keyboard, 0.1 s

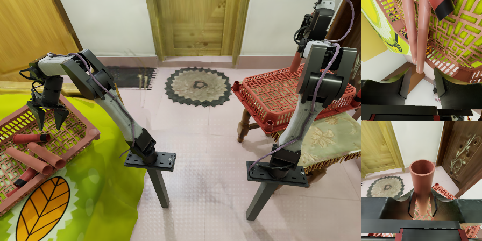R 528 401 861, 40 3 92, 92 0 -40, 33. L -553 541 502, -38 73 -57, 46 68 57, 57. Camera 720, -5 73 68, 100 7 0

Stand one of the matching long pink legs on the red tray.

R> x33 L> a3 s2 k1 x1
